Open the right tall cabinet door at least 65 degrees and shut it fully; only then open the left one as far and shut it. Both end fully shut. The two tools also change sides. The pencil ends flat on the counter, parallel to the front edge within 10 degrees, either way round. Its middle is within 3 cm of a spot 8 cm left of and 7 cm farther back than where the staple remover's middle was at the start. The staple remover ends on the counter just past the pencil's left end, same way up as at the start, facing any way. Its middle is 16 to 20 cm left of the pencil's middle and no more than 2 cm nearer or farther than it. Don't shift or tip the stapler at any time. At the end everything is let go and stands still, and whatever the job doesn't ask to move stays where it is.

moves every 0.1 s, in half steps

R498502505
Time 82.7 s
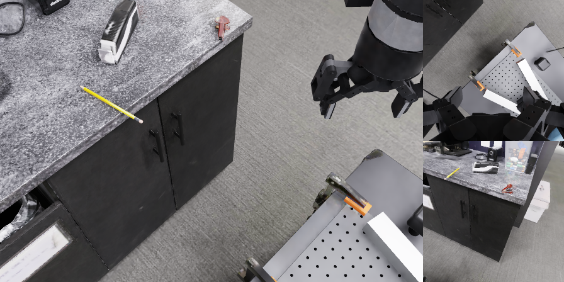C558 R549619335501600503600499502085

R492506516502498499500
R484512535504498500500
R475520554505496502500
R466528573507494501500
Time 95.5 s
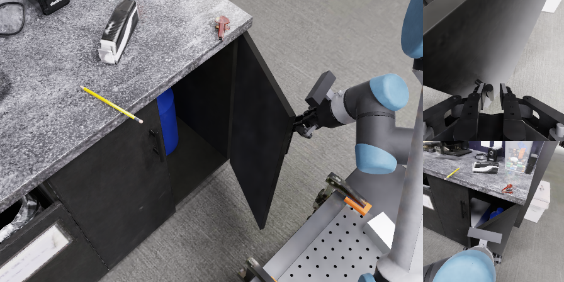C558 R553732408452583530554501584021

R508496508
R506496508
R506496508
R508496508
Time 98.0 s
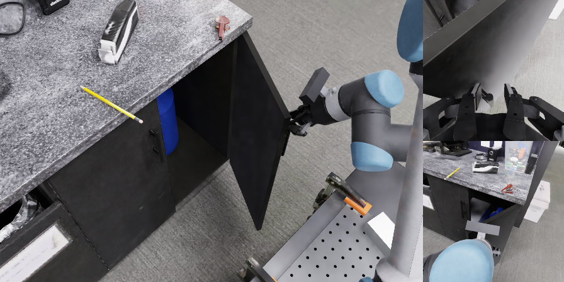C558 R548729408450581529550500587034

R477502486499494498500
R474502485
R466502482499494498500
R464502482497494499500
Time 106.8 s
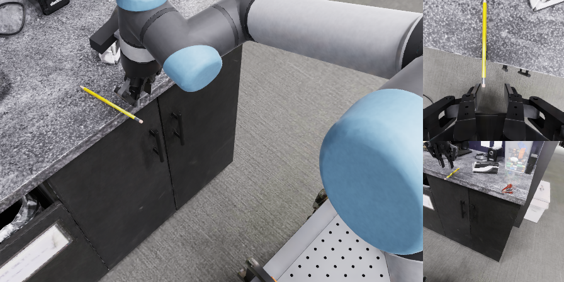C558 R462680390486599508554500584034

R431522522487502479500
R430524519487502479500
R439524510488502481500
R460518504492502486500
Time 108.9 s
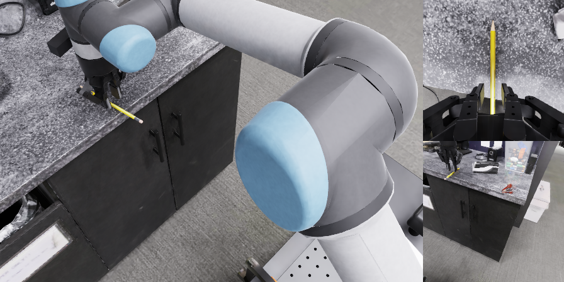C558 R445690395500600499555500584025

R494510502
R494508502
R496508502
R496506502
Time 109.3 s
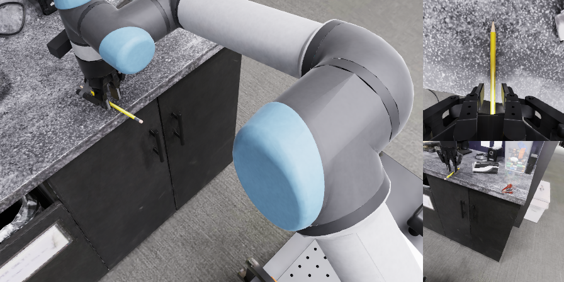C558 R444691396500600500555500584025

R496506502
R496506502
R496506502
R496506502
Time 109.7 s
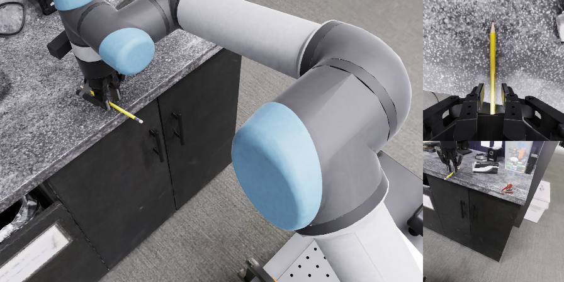C558 R444692396500600499555500584025

R496508502
R496508502
R496506502
R496506502
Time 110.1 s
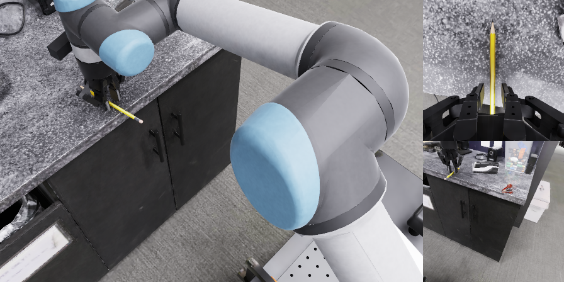C558 R444693396500600499555500584025

R496506502
R496506502
R496502502
hold
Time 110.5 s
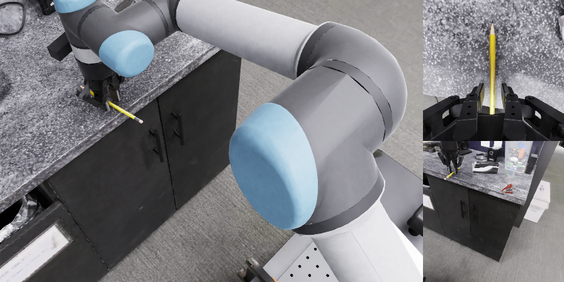C558 R444694396500600500555500584025

hold
hold
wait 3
R500500500500500500474
R500500500500500500474
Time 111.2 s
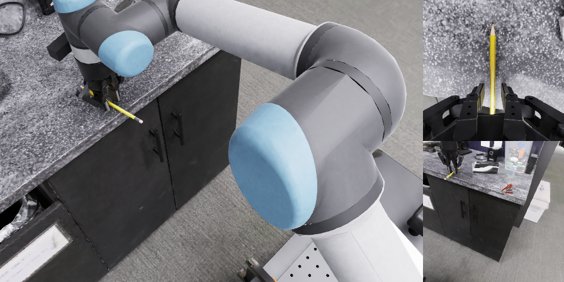C558 R443694396500600500555500584018

R500500500500500500475
R500500500500500500489
R500500500500500500493
R500500500500500500493
R500500500500500500493
hold
R500488500
R500476500
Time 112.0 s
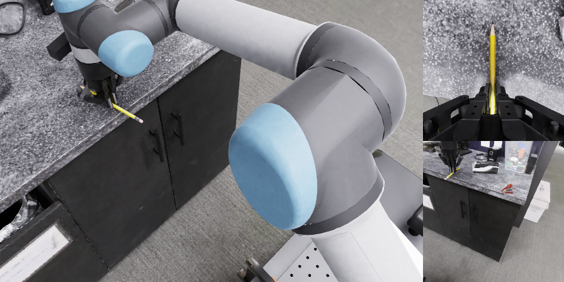C558 R443693396500600499555500584007

R506454508500508500493
R511438517500516500493
R521426530500528500493
R528424536500534500493
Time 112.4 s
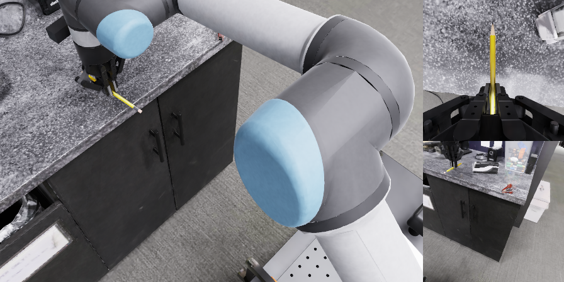C558 R445684399500600499564500577007

R532424541503538501493
R533424543503538501493
R531424543503538501493
R531422543500540500493
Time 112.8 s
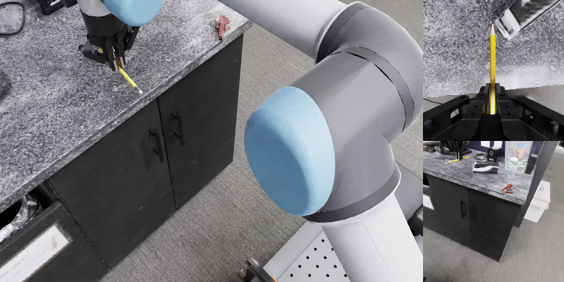C558 R450674406500600500578500562007

R528434536500532500493
R523444529500526500493
R513470516500514500493
R508480508501506502493
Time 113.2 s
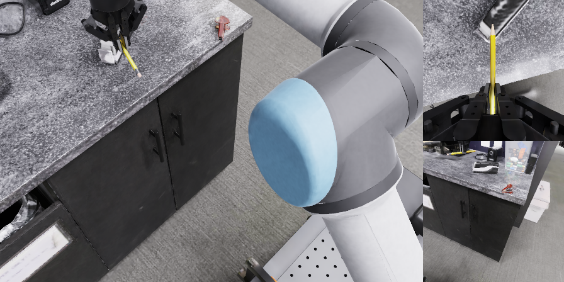C558 R454665411500600500588500548007

R505494502
R505496502
R503494501
R503494501
R503496501
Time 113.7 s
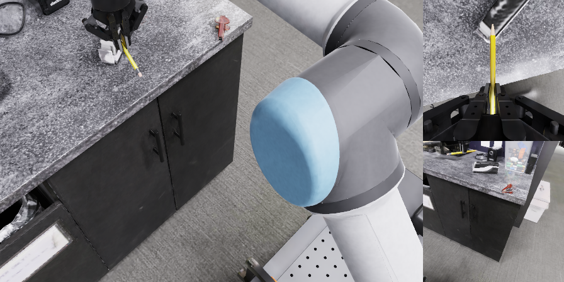C558 R454664411500600500588500548007

hold
hold
R502500504500504500493
R507508512500514500493
R515518526500528500493
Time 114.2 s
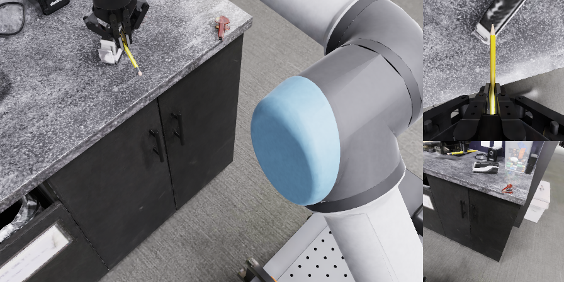C558 R454664412500600500589500546007

R524532542500540500493
R531544554499552498493
R538552564499562498493
R543558571499570498493
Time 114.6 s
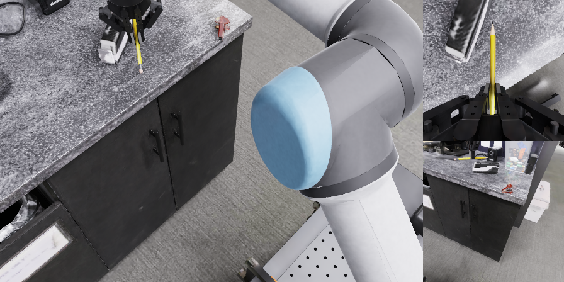C558 R461671422500600500599500512007

R549562575500574500493
R552562573500576500493
R554562573500576500493
R555562568498574501493
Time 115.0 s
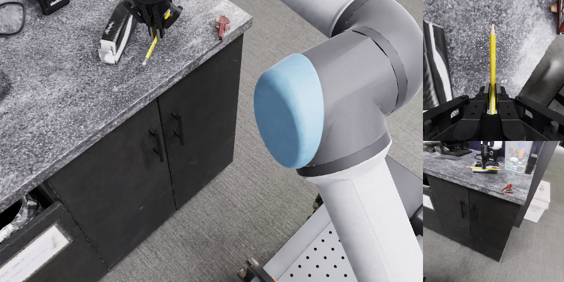C558 R470680435500600500594500466007

R552560563498568501493
R547554554500560500493
R540548544499550498493
R532538534499538498493
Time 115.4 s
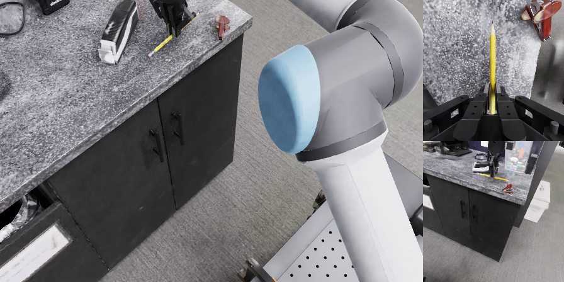C558 R478688444500600500576500435007

R520526522499524498493
R508516510500512500493
R502510504
R500510500
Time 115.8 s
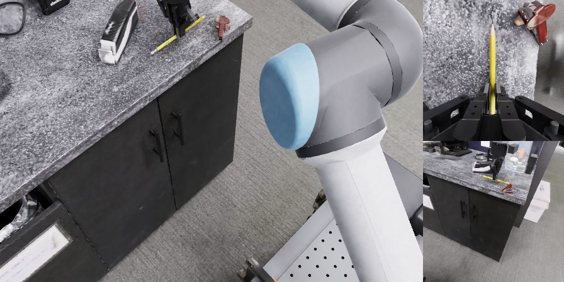C558 R480690446500600500570500429007

R500506500
R500506500
R500506500
R500506500
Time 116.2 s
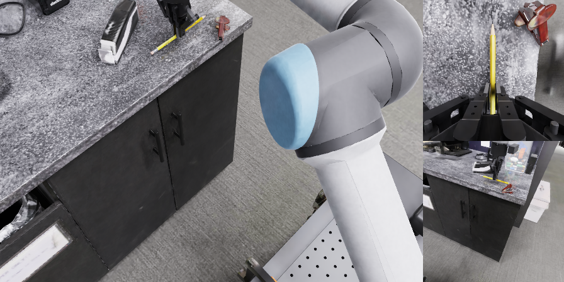C558 R480690446500600500570500429007

R502504499
hold
hold
R500504500
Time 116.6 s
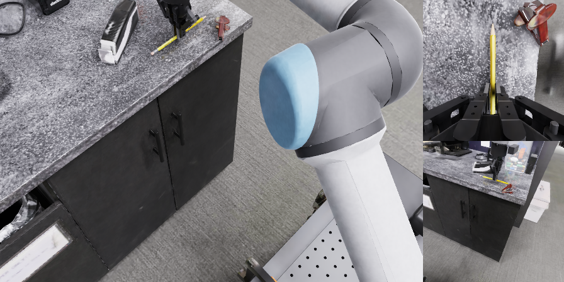C558 R480691446500600500570500429006

R500506500
R500508500
R500508500
R500508500
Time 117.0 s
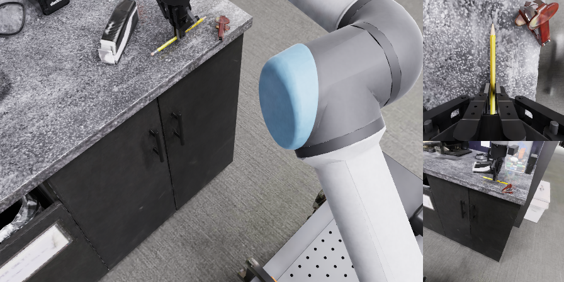C558 R480691446500600500570500429006

R500508500
R499508498
R501510497
R501510497
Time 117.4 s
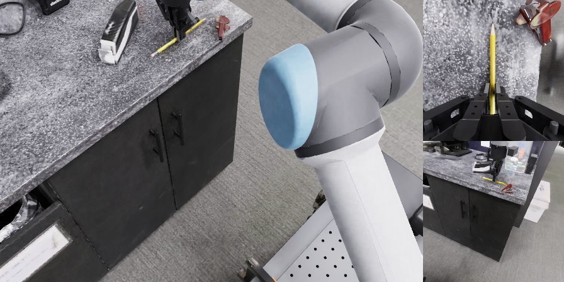C558 R480693446500600500570500429006

R500508500
R500506500
R500506500
R500506500
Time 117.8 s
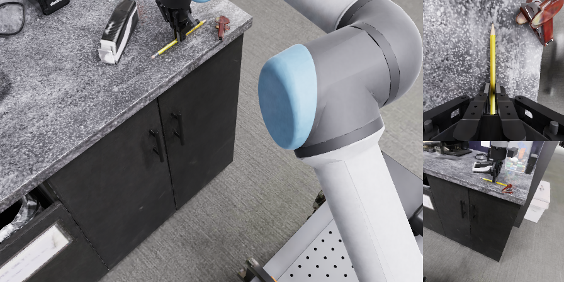C558 R480694446500600500570500429006

hold
hold
hold
hold
R500500500500498500540
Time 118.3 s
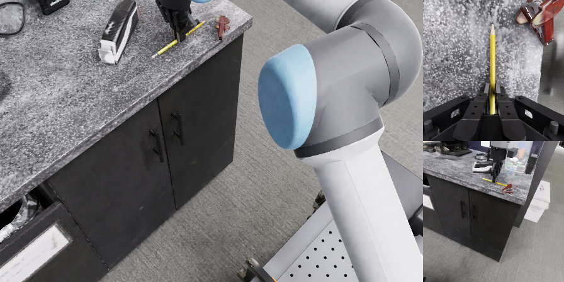C558 R480694446500600500570500429006

R500498500500498500540
R500490500500500500540
R500484500500500500539
R500458500500500500528
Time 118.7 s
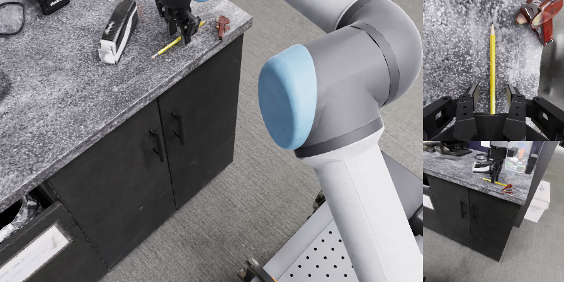C558 R480693446500600500571500429045

R500436500500500500516
R500416500
R500414500
R500440500
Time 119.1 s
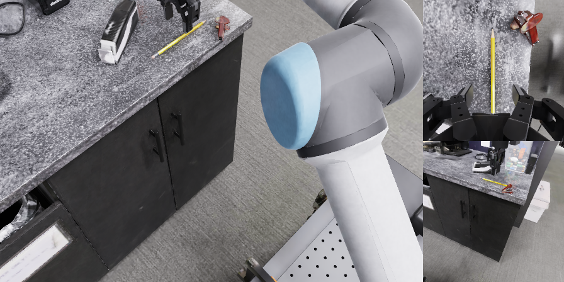C558 R480681446500600499570499429055

R500466500
R500488500
R500488500
R500490500
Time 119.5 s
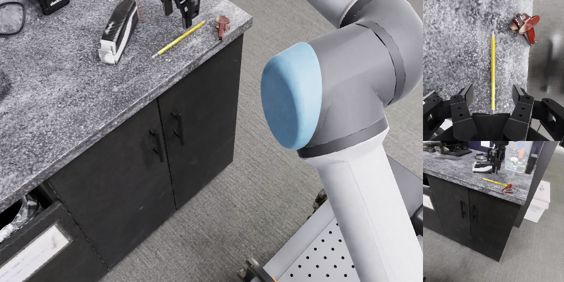C558 R480680446500600500570500429055

R500490500
R500494500
R500496500
hold
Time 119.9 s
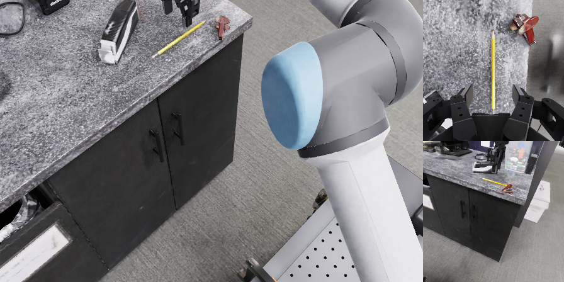C558 R480679446500600500570500429055

hold
R503500501500496500500
R512500502500488500500
R528502504500476500500
R542504506500466500500
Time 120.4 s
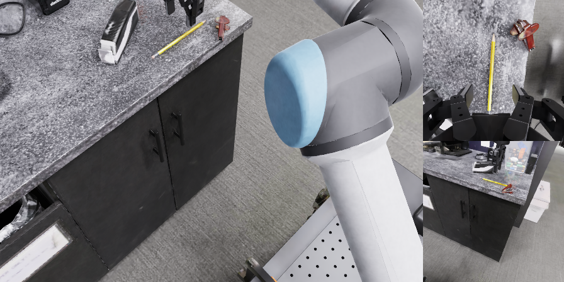C558 R483679446500600500577500436055

R553506508500458500500
R560508508500450500500
R565510505500446500500
R566510503500444500500
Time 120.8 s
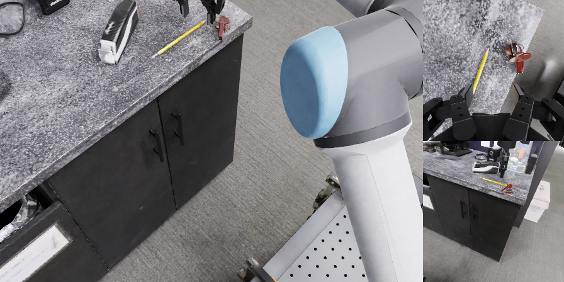C558 R493680448500600500593500462055

R564510502500448500500
R558508499500452500500
R551508498500458500500
R540506496500468500500
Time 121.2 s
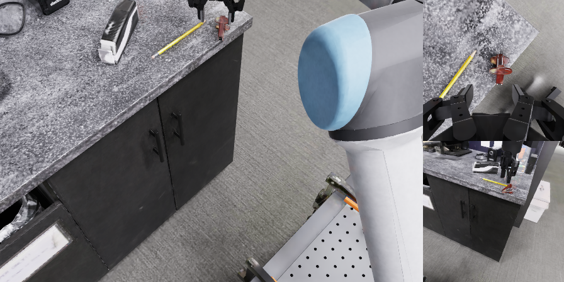C558 R503681447500600500600500491055

R525504498500480500500
R511502500500492500500
R504502500
hold
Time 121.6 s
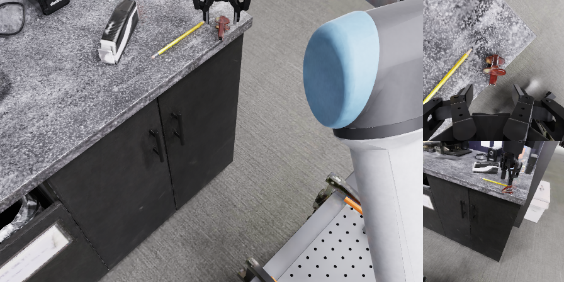C558 R505682447500600500600500497055

hold
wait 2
R500510500500504500488
R500518500500510500488
R500518500500508500489
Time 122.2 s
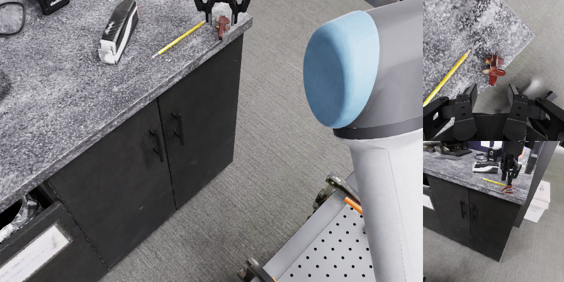C558 R505683447500600500600500494044

R500520500500506500500
R500522500500504500500
R500528500498506501500
R500526500497506499500
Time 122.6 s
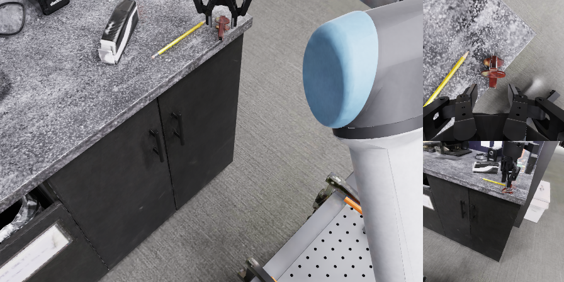C558 R505685447500600500600500491044

R500526500
R500522500499504498500
R497522499
R497520499500504500500
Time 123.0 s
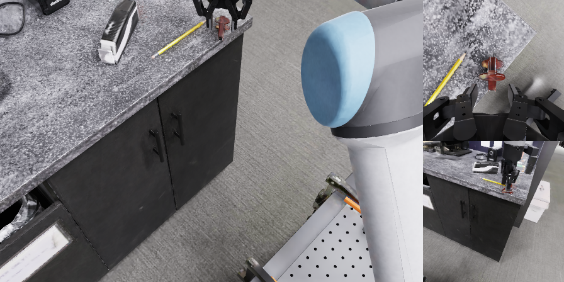C558 R506687448500600500599500488044

R497520497
R498518496
R498516496
R498516496
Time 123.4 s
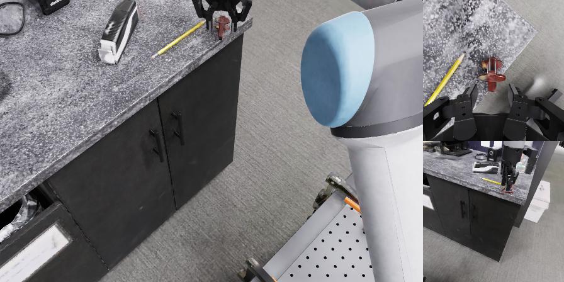C558 R506689448500600501599500487044

R497518499
R497518499
R497518499
R498514496
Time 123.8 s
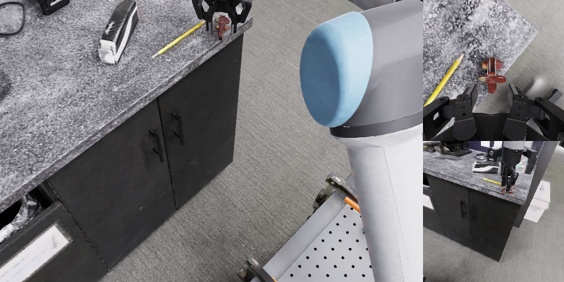C558 R506690448500600501599500487044

R498516496
R498516496
R497514499
R497514499
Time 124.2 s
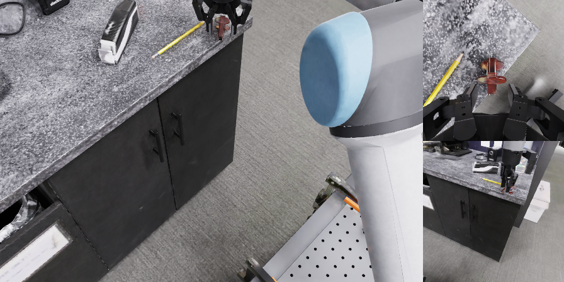C558 R506691448500600501599500487044

R497516499
R497516499
R497516499
R498514496
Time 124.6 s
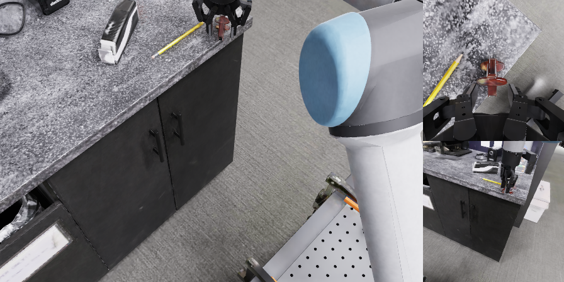C558 R506692448500600501599500487044

R498512496
R498510496
R497508499
R497508499
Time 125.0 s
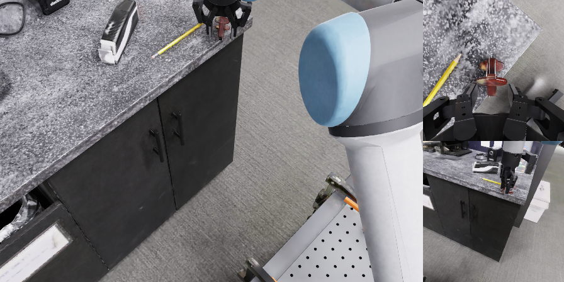C558 R506693448500600500599500487044

R497506499
hold
hold
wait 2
R500500500500500500460
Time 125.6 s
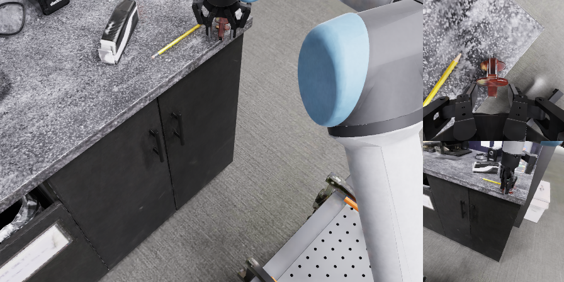C558 R505693447500600500599500487044

R500500500500500500460
R500500500500500500460
R500500500500502500470
R500500500500500500485
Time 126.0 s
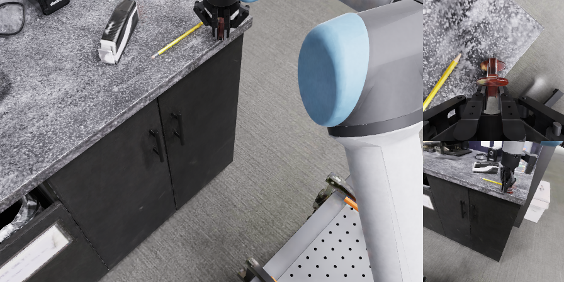C558 R505693447500600500599500487013

R500500500500500500486
R500500500500500500486
R500500500500502500486
R500488500
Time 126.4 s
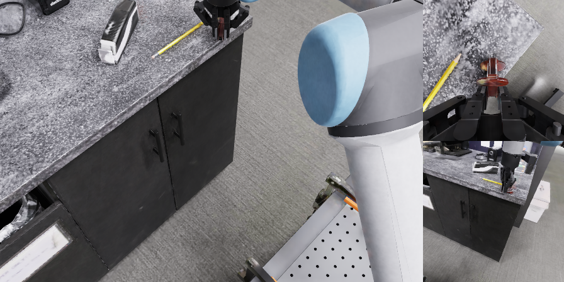C558 R505693447500600500599500487013

R500476500
R491450493
R479432487500498500490
R461412475
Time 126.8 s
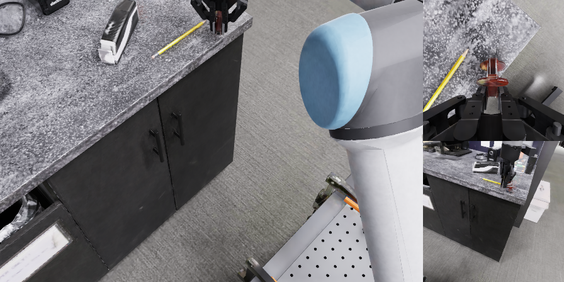C558 R504688446500600499599500487013

R452406468501496502490
R445400462501496502490
R445400462501494502490
R454414467
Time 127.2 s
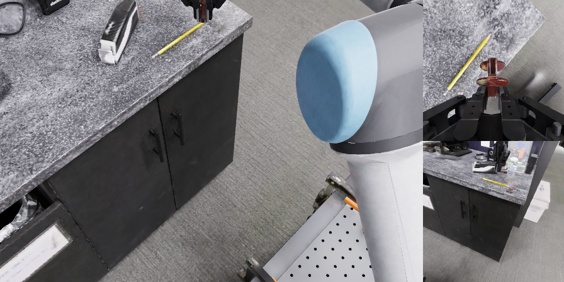C558 R494670439500600499600500490013

R463430474
R481458486
R491476495
R500488500
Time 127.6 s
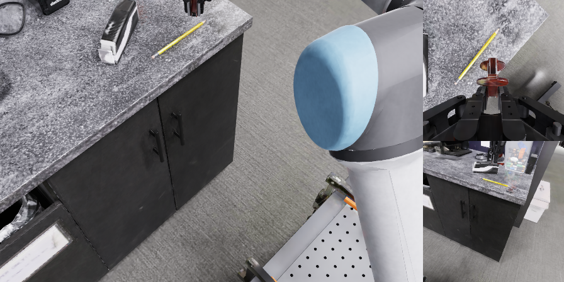C558 R490665437500600499600500491013

R502490499
R502492499
hold
hold
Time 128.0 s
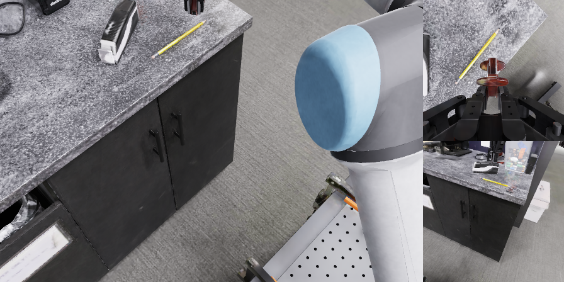C558 R490663437499600499600500491013

hold
R445532471500498500490
R325606398500494500490
R335602402
R296638349499494498490
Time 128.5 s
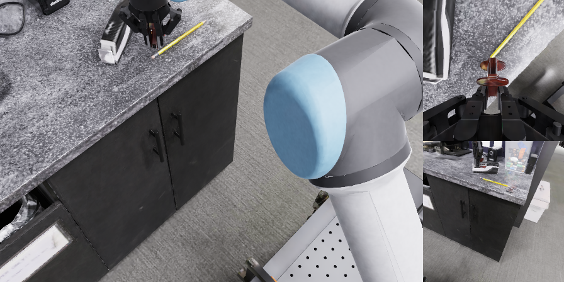C558 R467677423499600500600501493013

R343616364
R365602381
R465536463
R501510497
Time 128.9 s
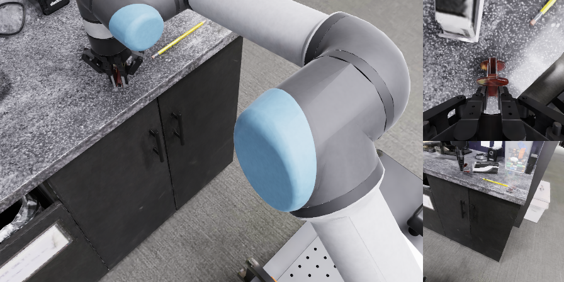C558 R449689407500600500600500494013

R502510499
R500508500
R502508499
R502506499
R502504499
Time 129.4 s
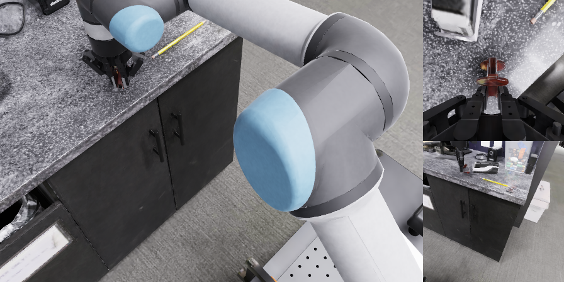C558 R449690407500600500600500494013

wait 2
R500504500
R500506500
R500508500
R500508500
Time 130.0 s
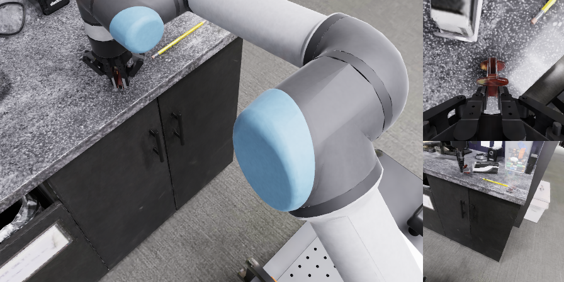C558 R449690407500600500600500494013

R500508500
R500508500
R500508500
R500508500
